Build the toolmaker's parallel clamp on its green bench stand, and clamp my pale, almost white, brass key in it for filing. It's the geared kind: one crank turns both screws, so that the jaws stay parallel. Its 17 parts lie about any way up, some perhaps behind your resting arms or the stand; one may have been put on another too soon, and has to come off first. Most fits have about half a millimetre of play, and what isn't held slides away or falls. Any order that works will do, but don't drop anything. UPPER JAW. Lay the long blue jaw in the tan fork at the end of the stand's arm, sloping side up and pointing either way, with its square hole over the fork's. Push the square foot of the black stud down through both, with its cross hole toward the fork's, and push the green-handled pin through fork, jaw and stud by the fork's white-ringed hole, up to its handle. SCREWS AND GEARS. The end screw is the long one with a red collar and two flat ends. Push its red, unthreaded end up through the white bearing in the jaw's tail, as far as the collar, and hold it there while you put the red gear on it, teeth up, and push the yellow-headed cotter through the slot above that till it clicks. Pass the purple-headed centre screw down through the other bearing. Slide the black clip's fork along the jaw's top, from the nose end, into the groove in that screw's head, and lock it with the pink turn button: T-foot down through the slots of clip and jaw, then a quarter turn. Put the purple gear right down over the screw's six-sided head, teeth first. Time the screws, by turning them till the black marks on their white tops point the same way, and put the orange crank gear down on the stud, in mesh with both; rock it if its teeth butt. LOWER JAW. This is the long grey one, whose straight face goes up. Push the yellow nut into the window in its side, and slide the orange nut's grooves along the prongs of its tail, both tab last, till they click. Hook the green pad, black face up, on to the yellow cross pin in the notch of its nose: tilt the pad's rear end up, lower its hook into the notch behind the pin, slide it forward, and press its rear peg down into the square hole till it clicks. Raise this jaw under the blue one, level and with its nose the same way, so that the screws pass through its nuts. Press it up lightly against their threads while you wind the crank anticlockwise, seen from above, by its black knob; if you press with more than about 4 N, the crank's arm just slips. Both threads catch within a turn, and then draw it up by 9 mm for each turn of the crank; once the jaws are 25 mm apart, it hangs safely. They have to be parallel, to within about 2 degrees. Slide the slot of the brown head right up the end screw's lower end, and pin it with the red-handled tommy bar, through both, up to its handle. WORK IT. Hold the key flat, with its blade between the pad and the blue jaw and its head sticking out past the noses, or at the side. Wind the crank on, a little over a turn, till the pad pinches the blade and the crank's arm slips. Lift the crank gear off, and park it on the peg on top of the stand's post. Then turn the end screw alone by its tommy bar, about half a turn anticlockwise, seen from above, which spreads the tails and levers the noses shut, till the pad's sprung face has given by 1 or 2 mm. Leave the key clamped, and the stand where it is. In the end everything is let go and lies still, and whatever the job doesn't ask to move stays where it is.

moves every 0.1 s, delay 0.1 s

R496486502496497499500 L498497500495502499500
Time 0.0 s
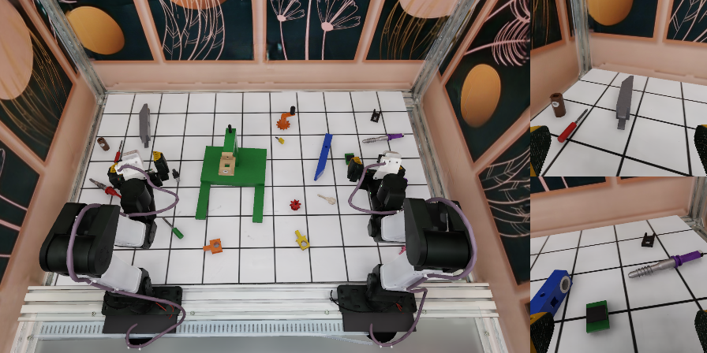C560 R581713385505522597599510492093 L414706384470510595595495531093

R492472504493494498500 L497495501489503499500
R489460506492492497500 L497490502487505498500
R487455503490491497500 L499485503485507497500
R486468492482490497500 L502492501480508497500
R487482486479491497500 L505499498479508496500
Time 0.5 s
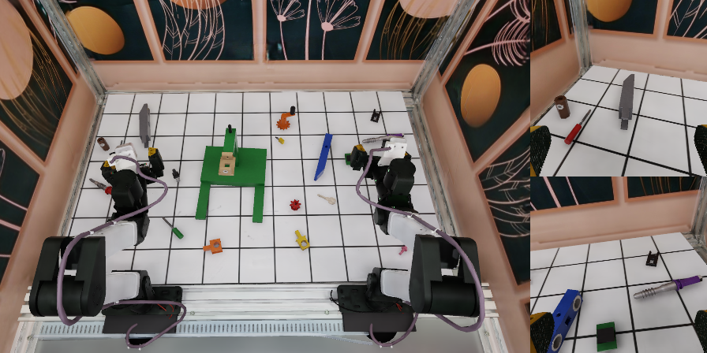C560 R580698387502524597600508496093 L413700385473519594596496529093

R486479475476490497500 L509493492477510495500
R484477466474490497500 L511487487475511494500
R482471455473489497500 L516474479474513494500
R481469446473489497500 L520469472474514494500
R481477439471489497500 L526476462471516496500
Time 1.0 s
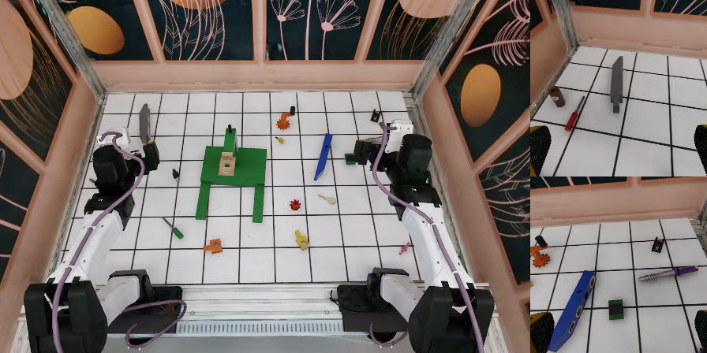C560 R577683380496546589600505502093 L415690383484541590598497519093

R481483434469490496500 L529482455470516497500
R483488436471490494500 L528488451471516499500
R487491441475492493500 L526491451475515500500
R492495449479494493500 L524494455479515500500
R498500463484496494500 L518497466485511500500
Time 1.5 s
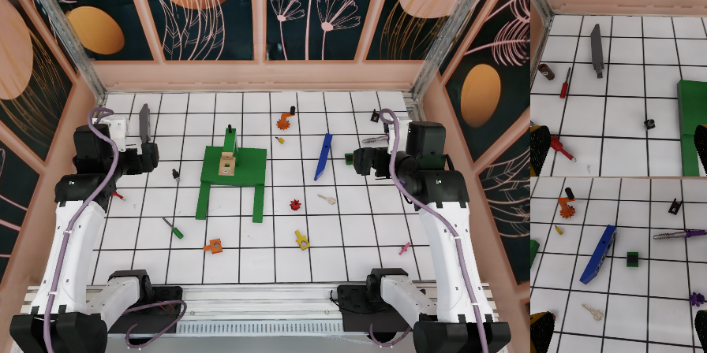C560 R570672363488568572599504513093 L423679371497565576600498505093

R501501476489498495500 L515495471489510500500
R502502485493499496500 L514493474491509501500
R502498491497499497500 L514489477493509501500
R501494494500499497500 L513488480495508501500
R501493495501499497500 L511490483496507500500
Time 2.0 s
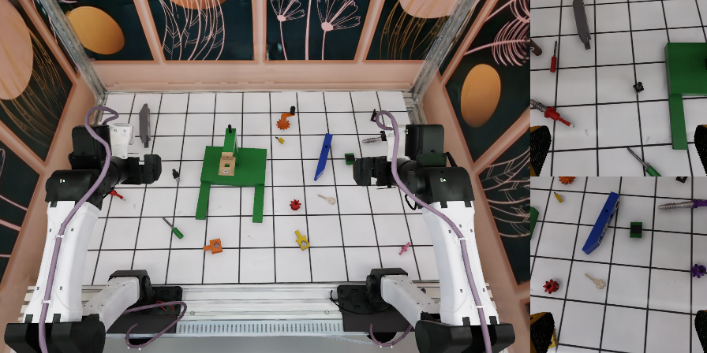C560 R570674357489577563599503514093 L426679362503575566600500496093

R500493497 L510491485497507500500
R501495498 L509490486497506500500
R501496498 L509488487498506500500
R501498499 L509488487498506500500
R500498499 L508490490499505500500
